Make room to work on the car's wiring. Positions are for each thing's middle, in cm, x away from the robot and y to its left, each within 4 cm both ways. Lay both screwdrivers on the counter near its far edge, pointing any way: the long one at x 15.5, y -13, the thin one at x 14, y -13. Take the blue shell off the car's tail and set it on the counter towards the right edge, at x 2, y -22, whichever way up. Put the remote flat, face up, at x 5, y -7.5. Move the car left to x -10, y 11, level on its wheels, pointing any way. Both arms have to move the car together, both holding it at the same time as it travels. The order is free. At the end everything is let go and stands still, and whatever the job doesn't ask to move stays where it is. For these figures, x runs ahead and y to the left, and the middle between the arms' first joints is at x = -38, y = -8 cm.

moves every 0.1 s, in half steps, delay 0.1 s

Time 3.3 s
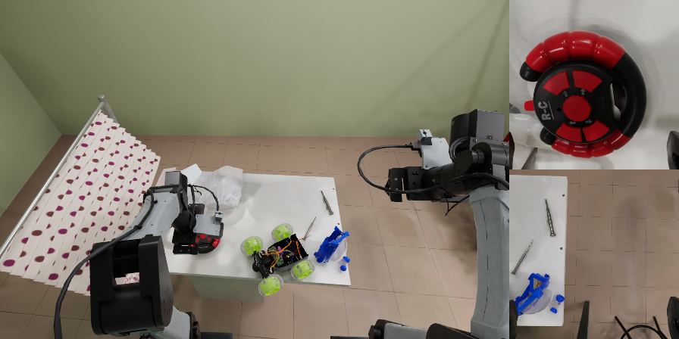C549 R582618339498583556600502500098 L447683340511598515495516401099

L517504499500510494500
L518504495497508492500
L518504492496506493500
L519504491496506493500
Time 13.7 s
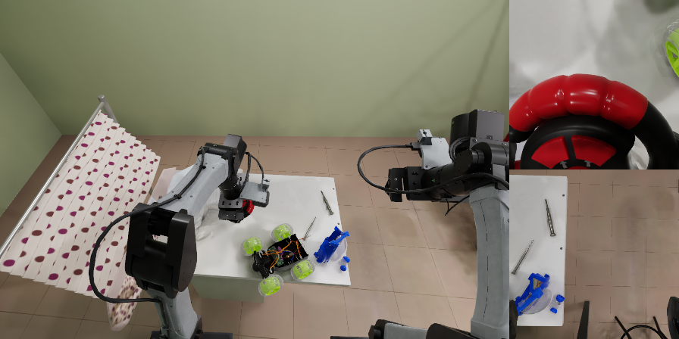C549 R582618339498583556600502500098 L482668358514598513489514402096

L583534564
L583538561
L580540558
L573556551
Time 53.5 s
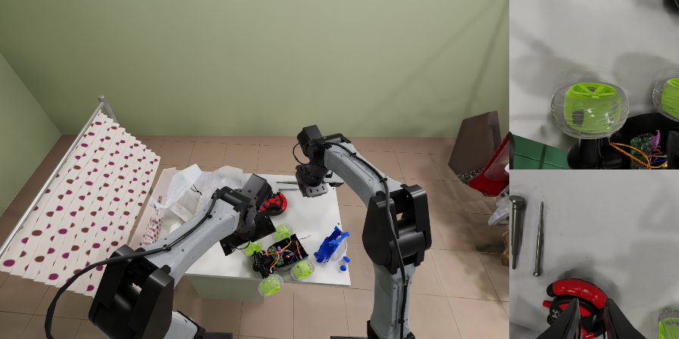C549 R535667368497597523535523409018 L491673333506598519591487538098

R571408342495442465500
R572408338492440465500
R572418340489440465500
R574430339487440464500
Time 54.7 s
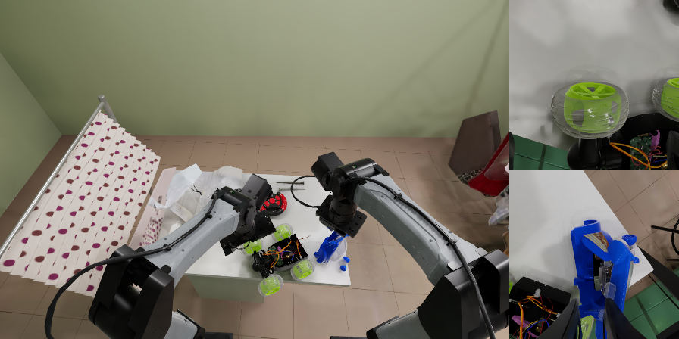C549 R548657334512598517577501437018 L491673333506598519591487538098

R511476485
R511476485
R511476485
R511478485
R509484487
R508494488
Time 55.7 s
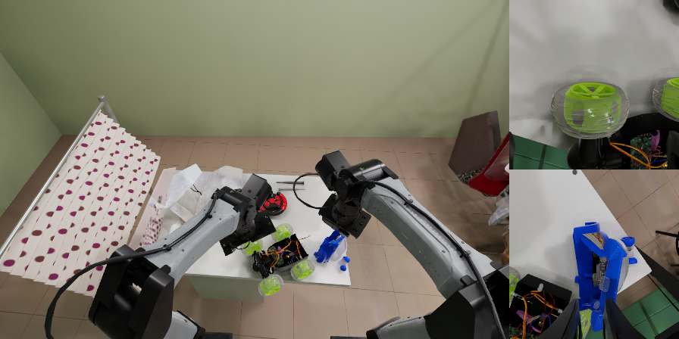C549 R549654333512597521578504437018 L491673333506598519591487538098

R503504494
R501504496
R501504499
R501504499
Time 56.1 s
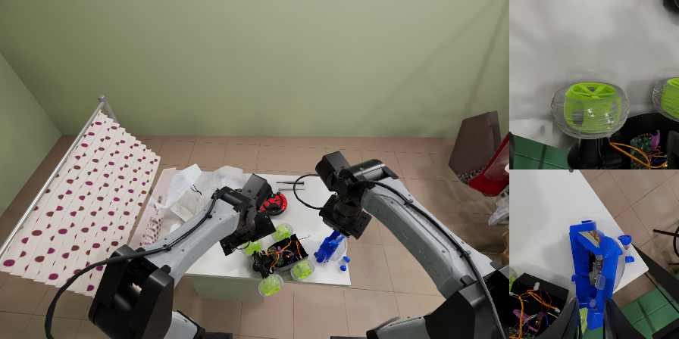C549 R550654332512597520578503437018 L491673333506598519591487538098

R501504499
R501504499
R501504499
R501504499
R501504499
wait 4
R505512494500492500528
R510524490500482500528
R508532491501482501516
R500524508509488505500
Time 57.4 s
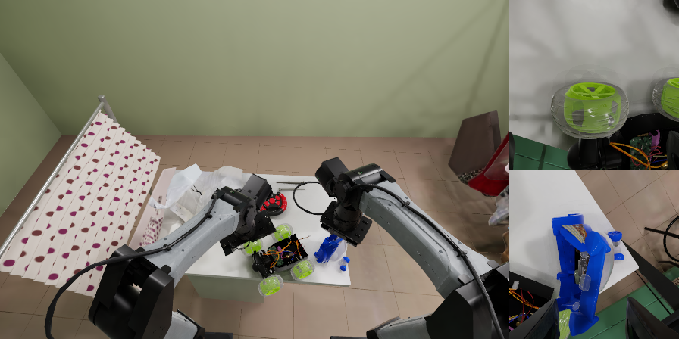C549 R552659328514598514581497442045 L491673333506598519591487538098

R494516521513494507500
R490510526514498508500
R490508526514500508500
R490506526514500508500
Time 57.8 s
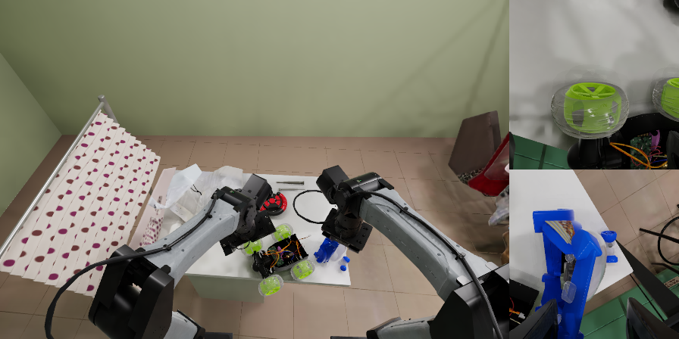C549 R552662328514598514583496444046 L491673333506598519591487538098

R491508524514500508500
R491508524514500508500
R489508523514502508500
R491500524514502508500
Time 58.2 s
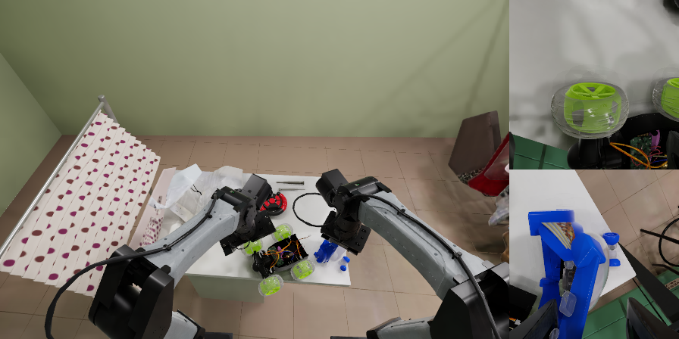C549 R552665328514598514583497445046 L491673333506598519591487538098

R491496524514502508500
R491492524514502508500
R491490522513502507500
R491490522513502507500
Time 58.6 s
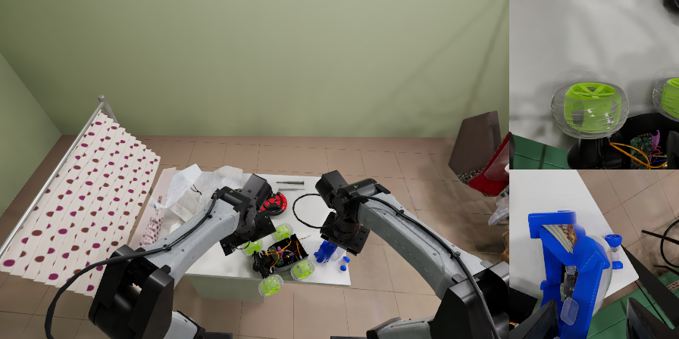C549 R552666328513598515583497445046 L491673333506598519591487538098

R491490522513502507500
R491490522513502507500
R491490522513502507500
R491490522513502507500
R492492517510502507500
R495494512506502505500
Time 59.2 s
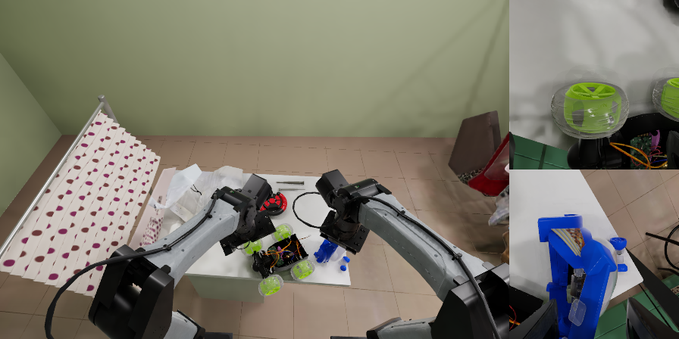C549 R551665330512597519583501445046 L491673333506598519591487538098

R496496507
R499498504
R496498504
R496498504
R496498504
R496498504
R496498504
R496498504
R496498504
R497498503
R497498503
R496498502
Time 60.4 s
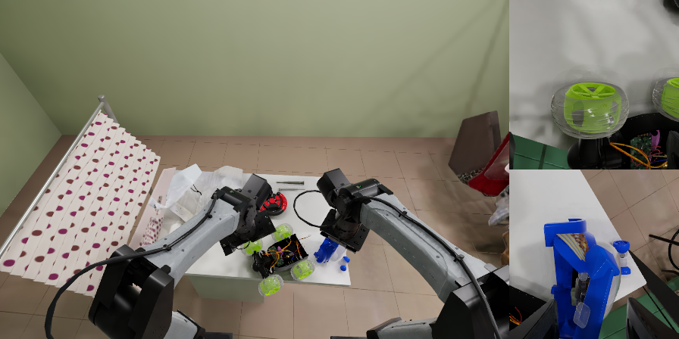C549 R552665330511597520583501444046 L491673333506598519591487538098

R496498502
R496498502
R496498502501500501460
R496498502501500501460
R496498502501500501474
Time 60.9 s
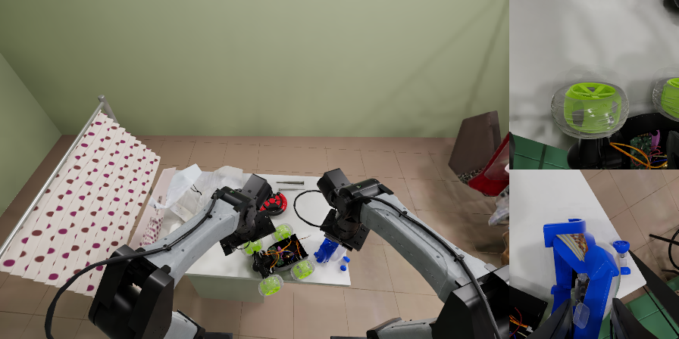C549 R552665330511597520583502444018 L491673333506598519591487538098

R496498502501500501483
R497498500500500500483
R497498500500500500483
R497476500
R496456502
R495452509
R497462509
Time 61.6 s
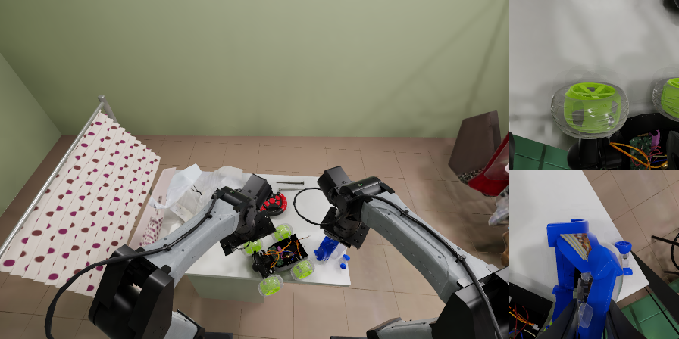C549 R551661332510597523583505444018 L491673333506598519591487538098

R500480503493500499490
R501490501490500496490
R502494507490500496490
R502494507491498497490
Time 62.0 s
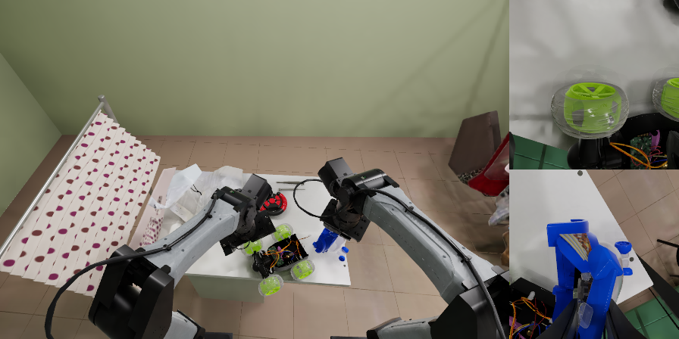C549 R550658334510597524583506444018 L491673333506598519591487538098

R502496504491498497490
R503496500491498497490
R501498496491498497490
R503500494490498499490
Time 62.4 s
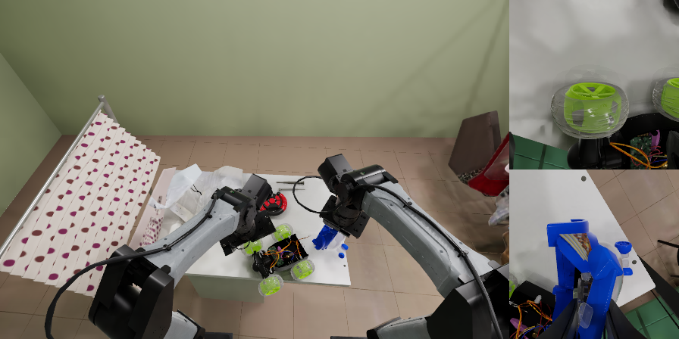C549 R550657336510596525582506443018 L491673333506598519591487538098

R503500494491498497490
R503500494491498497490
R500500494491498497490
R500500494491498497490
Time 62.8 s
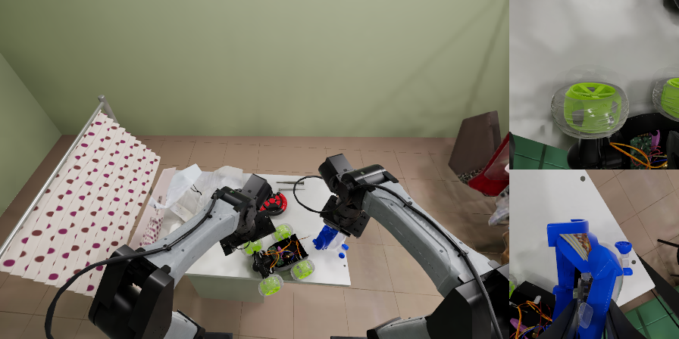C549 R551657336510597524582506443018 L491673333506598519591487538098

R500500494491498497490
R500500494491498497490
R500500494491498497490
R500502494491498497490
R500502494493498499490
R501500496
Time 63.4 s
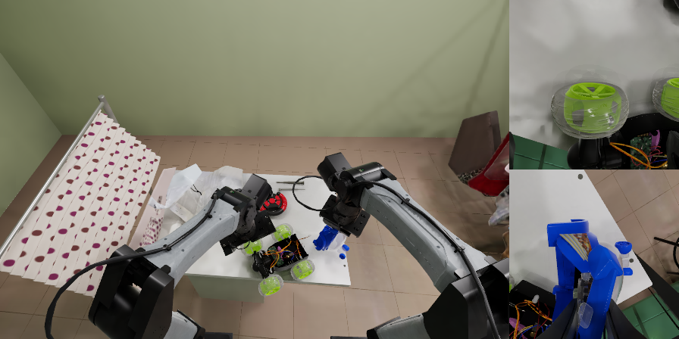C549 R550657336511597521582503443018 L491673333506598519591487538098

hold
hold
hold
hold
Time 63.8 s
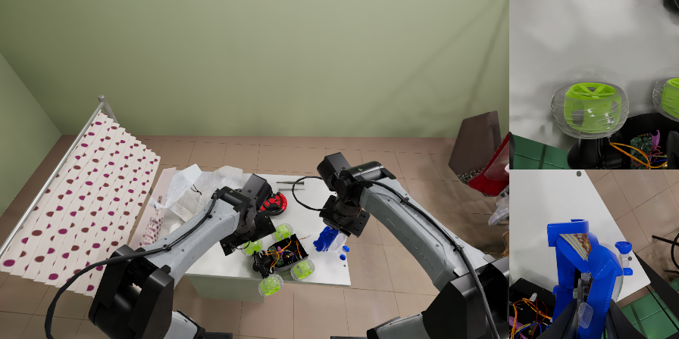C549 R550657335510597520583503444018 L491673333506598519591487538098

hold
hold
R497502527500492500490
R493502554500486500490
R490502581501480501490
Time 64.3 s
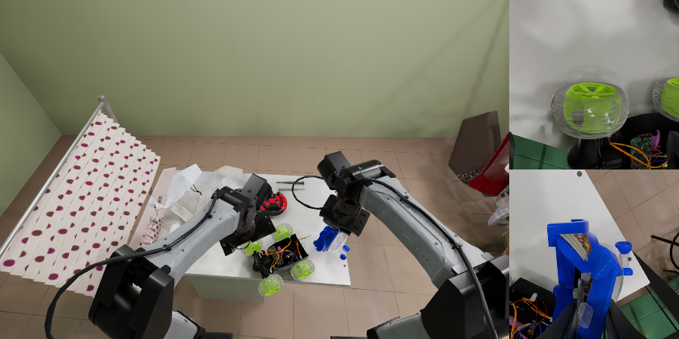C549 R550657338510598519584502446018 L491673333506598519591487538098

R488504590503476500490
R486502594504474501490
R487502567504478501490
R488502568506478503490
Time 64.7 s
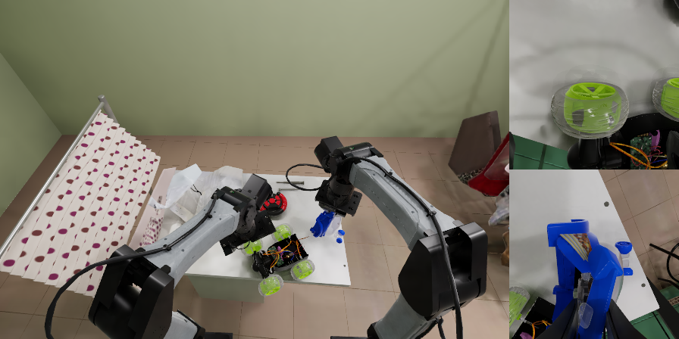C549 R549658352508598519589501454018 L491673333506598519591487538098

R488504568506478503490
R486504577506478503490
R489508561504482501490
R489514544504486501490
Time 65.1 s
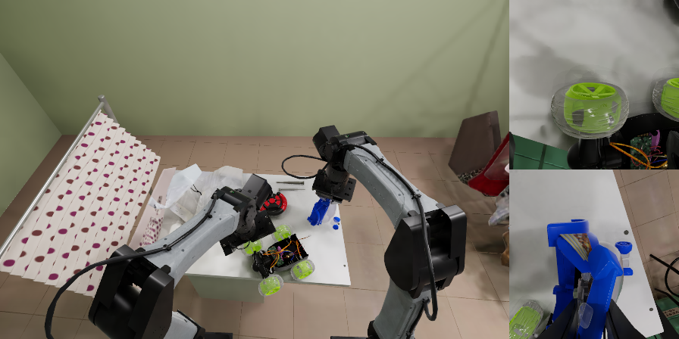C549 R548659362506598520593502463018 L491673333506598519591487538098

R491518533504490501490
R491520533504494501490
R494518533506496503490
R494518530506498503490
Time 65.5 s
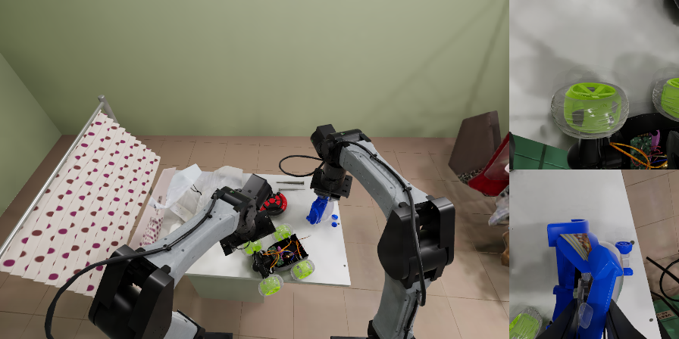C549 R548662363506598518594500467018 L491673333506598519591487538098

R494516527509498503490
R491518527509500503490
R491522527509500503490
R491526524509500503490
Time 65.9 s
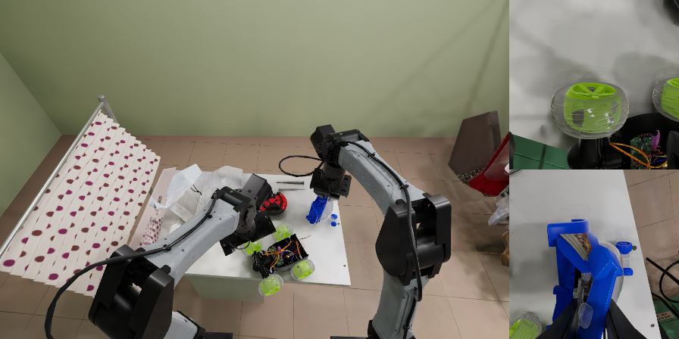C549 R548663365506598518594501467018 L491673333506598519591487538098

R492526520506500503490
R493522516
R495522512
R496522510
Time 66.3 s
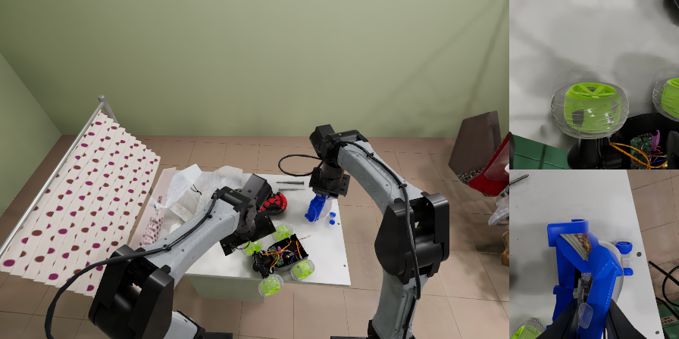C549 R547664366505598520594502467018 L491673333506598519591487538098

R496520510
R496518510
R496518510
R496518510
R496520510
R496518510
R496518507
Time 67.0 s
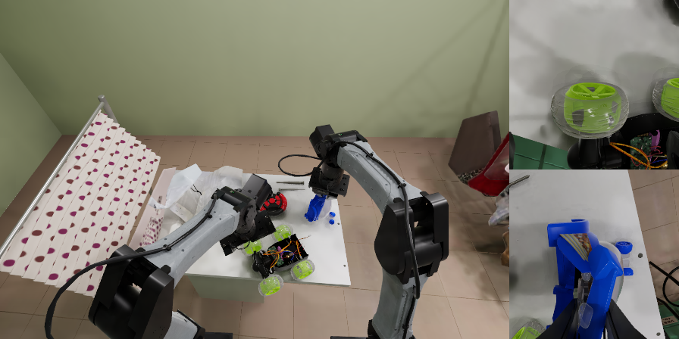C549 R547664367505598520594502467018 L491673333506598519591487538098

R499516504
R499516504
R497516503
R497516503
R497516503
R497516503
R497516503
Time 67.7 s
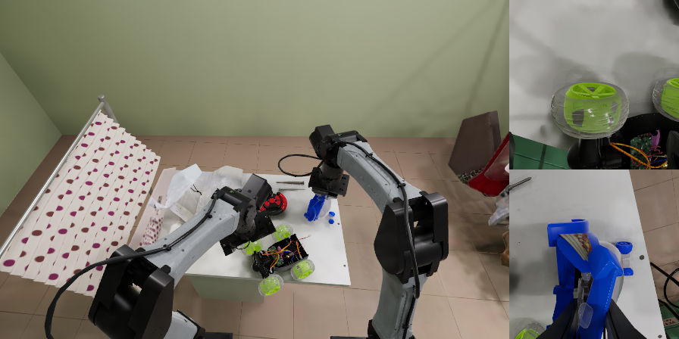C549 R547665367505598521594502467018 L491673333506598519591487538098

R499512501
R497506503
R497506503
R497506503
R499506504
R499506504
R497506503
R497506503
R499506504
R499506504
R497506503
R497506503503500500540
R499506504503500500540
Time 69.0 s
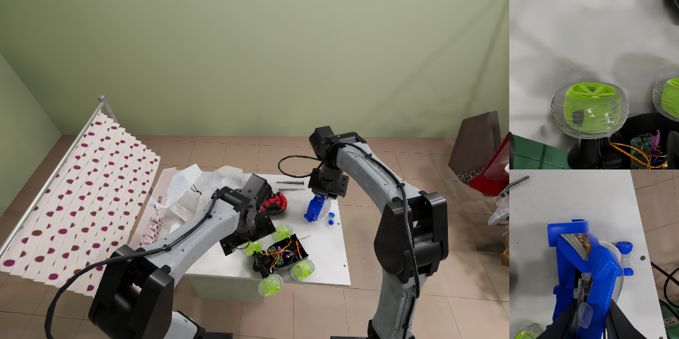C549 R547665367505598521594502467026 L491673333506598519591487538098

R499480501501500501540
R499450501500500500540
R494432483499492501537
R487424461497484503519
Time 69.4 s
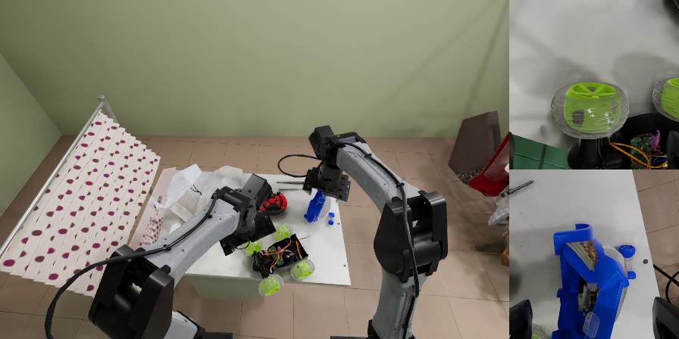C549 R546662369504597524595505468096 L491673333506598519591487538098

R477456405490464505500
R467470365490448507500
R456480336493436513500
R446482343501430517500
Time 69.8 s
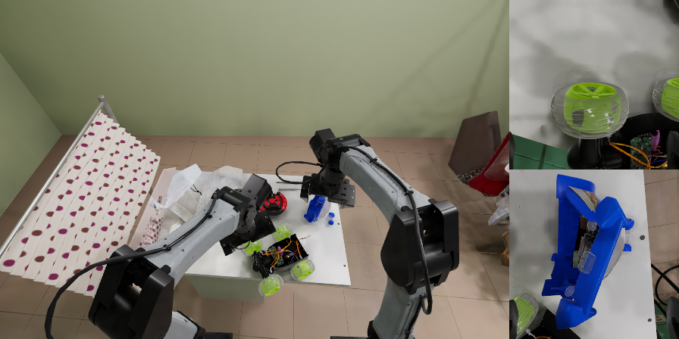C549 R544662353498599515599504486097 L491673333506598519591487538098

R445492356505428521500
R443498365508428524500
R443508376511430524500
R444514387512432525500
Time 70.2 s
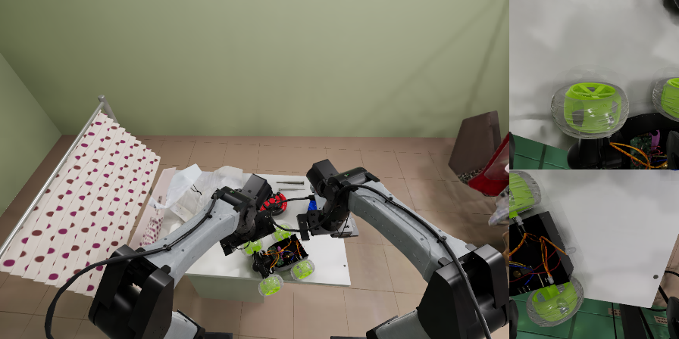C549 R537665329486598510597512521097 L491673333506598519591487538098

R452524428512452519500
R459532465510472515500
R469518495509488511500
R479502505509494511500
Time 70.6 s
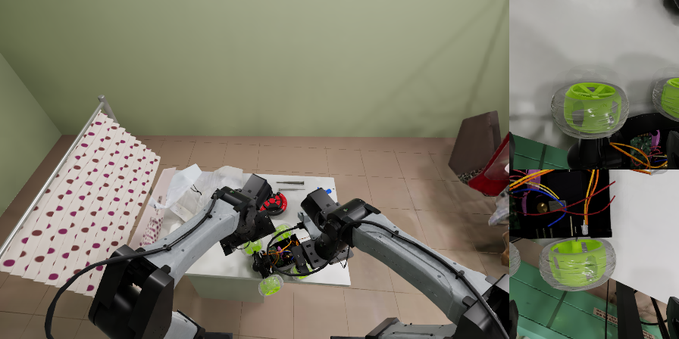C549 R533672319479597508591517539097 L491673333506598519591487538098

R483488506509496508500
R487488502506498505500
R491488497503498506500
R493490496
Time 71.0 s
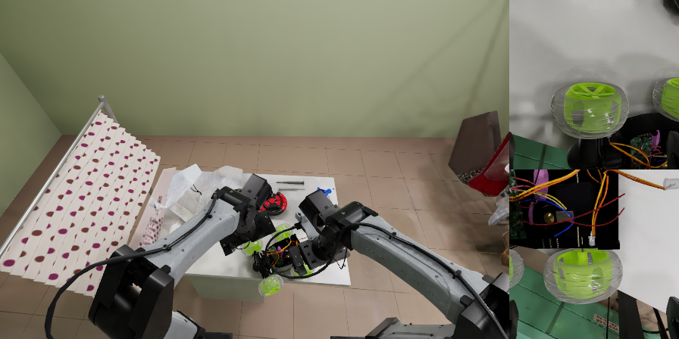C549 R531672320477597510590518540097 L491673333506598519591487538098

R493490496
R494490497
R496490496
R496490496
R494490495
R494490495
R494490495
R496490496
R490510496 L500520503
R487530496 L502538504
R483542495503496503500 L500554503499498501500
R480540501 L503558506
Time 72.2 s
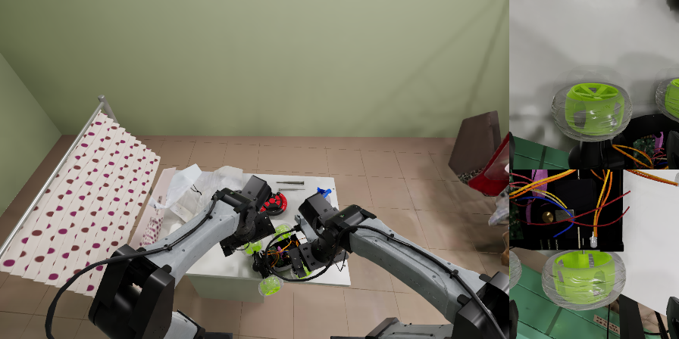C549 R531676319476597509589518541097 L490676333506598518591488539098

R479534505 L505554510
R483524509 L505542513
R485520508 L505534513
R486516506 L503530511503496500500
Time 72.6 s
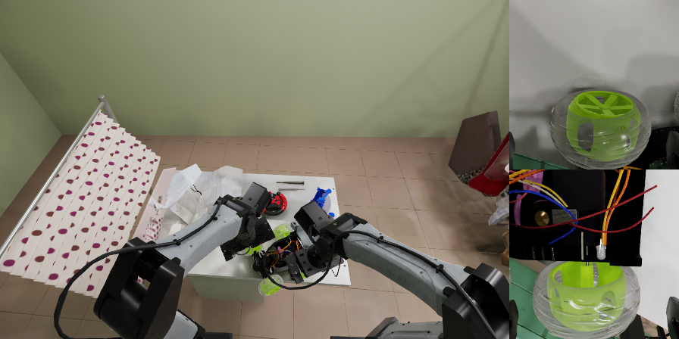C549 R529682319476597509589518543097 L490682333506598518591488539098

R489516503 L503532508
R490516502 L500534506
R490516502 L500534506
R490516502 L499534504
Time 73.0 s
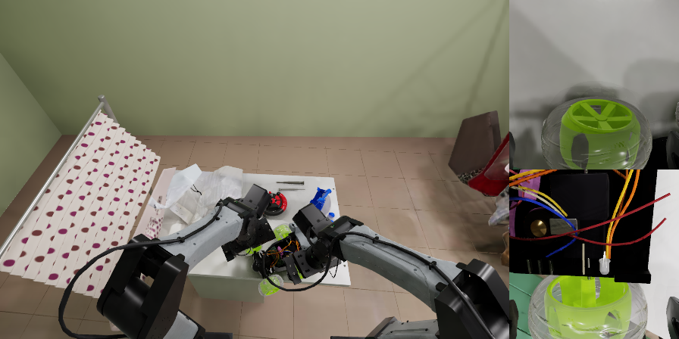C549 R528685320475596510588518543097 L491685334506598518591487539098

R492512500 L499528504
R493506502 L500522503
R494500500 L499516504
R494500500 L499516501
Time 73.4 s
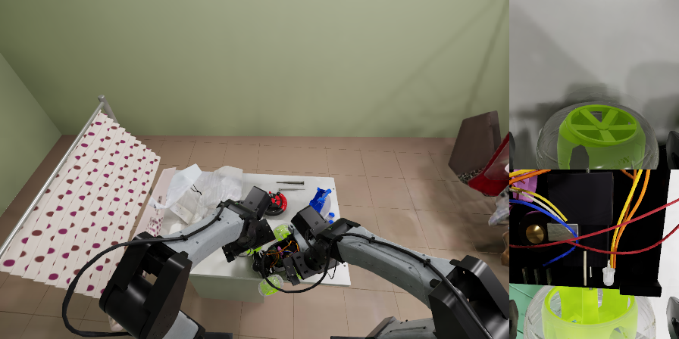C549 R528686320475596510588519543097 L491686334506598519591487539098

L499516501
L497516500
L497516500
L497516500
L497516500
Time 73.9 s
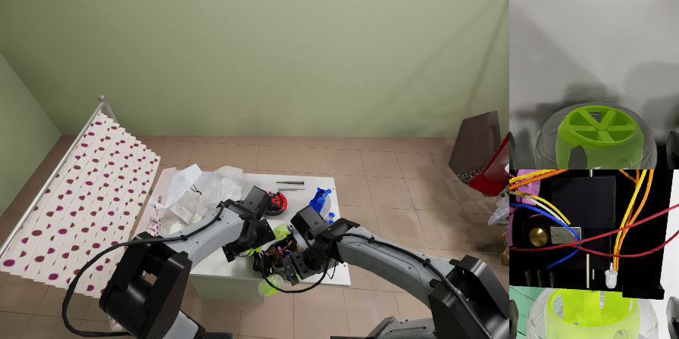C549 R527686320475596510588519543097 L491686334507598519591486539098

L497516500
L497514500
L497510500
L499504501
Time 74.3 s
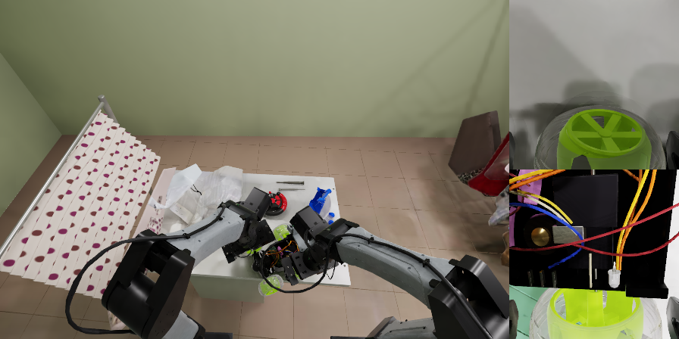C549 R527686320475596510589519542097 L491688334506598518591488540098

hold
hold
hold
hold
R500498500500498500460 L500500500500500500460
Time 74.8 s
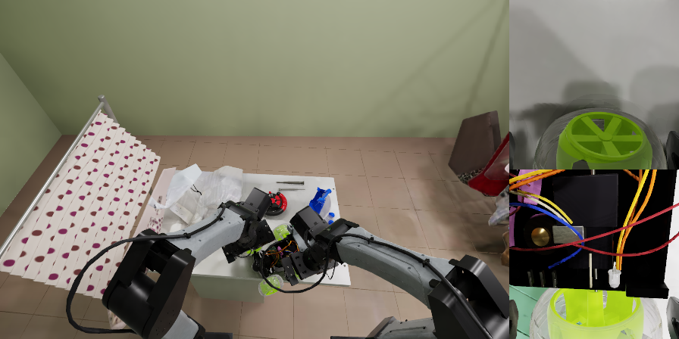C549 R527686320475596510589519542098 L491688334505598519591487540098

R500498500500498500460 L500500500500500500460
R500498500500498500460 L499500499500500500460
R500498500500498500460 L498502496497500500460
R501498501500498500460 L498502496497500500460
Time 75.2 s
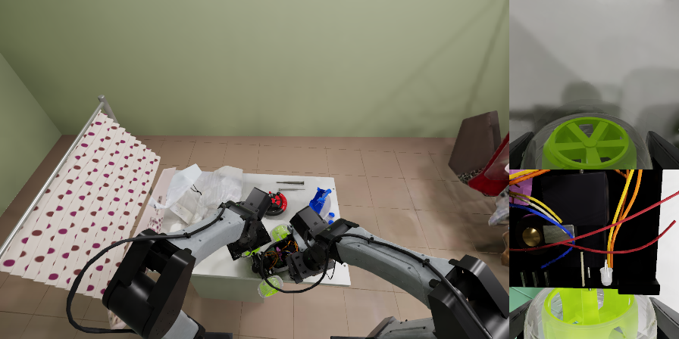C549 R527686320475596511589519542071 L491688335506598519591487540071

R500498500500498500460 L498502496497500500460
R500476500 L498478496
R500454500 L498456496
R493450504 L493452499
R486450509 L489450503
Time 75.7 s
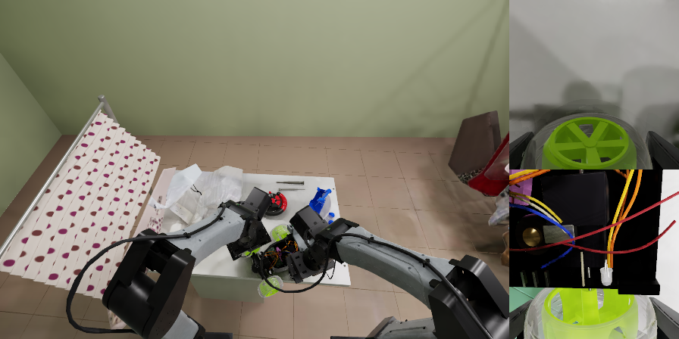C549 R527685319475596510589518542071 L491687334505598518591488540071

R482456511 L486456506
R479460513 L485454510
R478464515 L482454511504502496490
R478466515 L483452509504502496490
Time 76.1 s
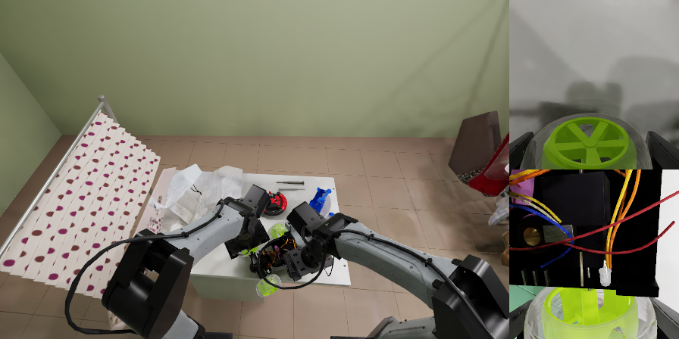C549 R525682320475597509589519542071 L489686335504598517590489541071

R482468513 L488454508504504496490
R486470512 L493456507504504496490
R490472510 L497460506504504496490
R492474509 L499460504505504494490
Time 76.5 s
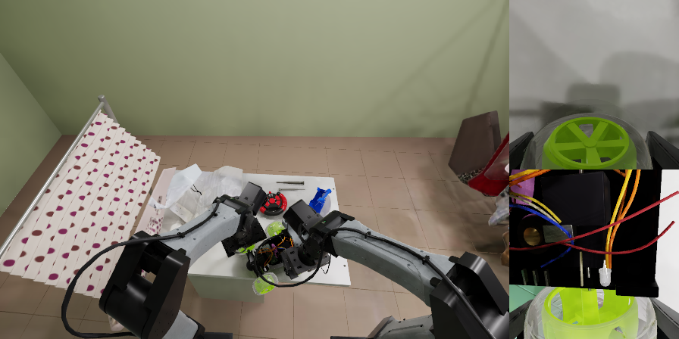C549 R523681320475596509589519542071 L487685335503598517590490541071

R492476509 L499462504505504494490
R492476509 L499462504505504494490
R492476509 L500462506505504494490
R493476510 L500464506505504494490
R493476510 L500464506505504494490
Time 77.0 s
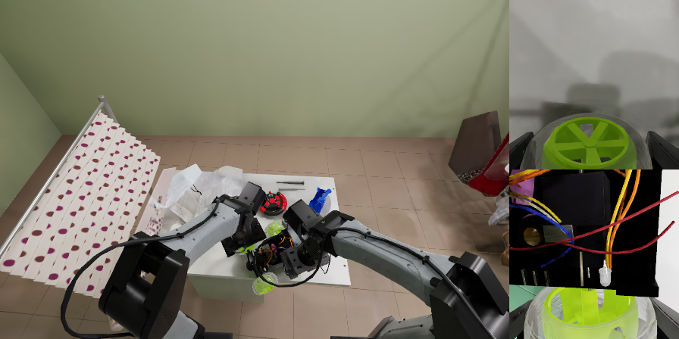C549 R523680320475596509589519542071 L487684335503599517591490541071

R495478509 L502464504505504494490
R495482509 L502464504505504494490
R495482509 L502464504505504494490
R495482509 L502464504505504494490
R495482509 L502464504505504494490
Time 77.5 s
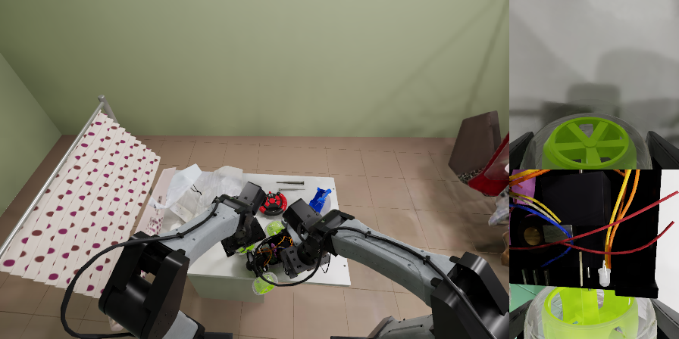C549 R523680320475596509589519542071 L487684335504598517591489541071

R495482509 L503466506504502496490
R496484507 L503476506
R499490504 L507488504
R500492503 L509494503
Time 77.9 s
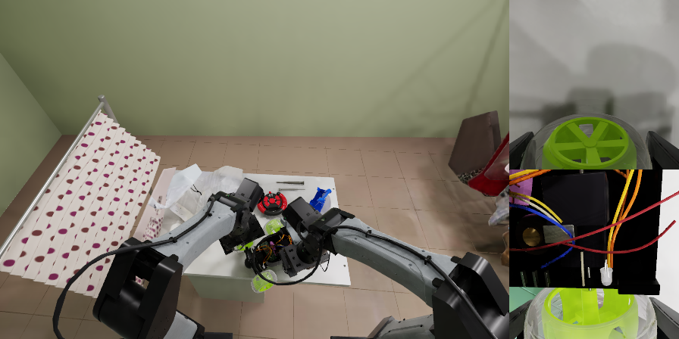C549 R522679321475596509588519543071 L486681336505598518590488541071

R500494503 L509494503
R500494503 L509494503
R500494503 L509494503
R500494503 L509494503
R500494503 L506494503
R500494503 L504494504
R500494503 L504496504
R500494503 L504496504
R499494501 L504496504
R499496501 L504496504
R499496501 L504496504
R499496501 L504498504
R499496501 L503498503
R499496501 L503498503
R499496501 L503498503
L503500503
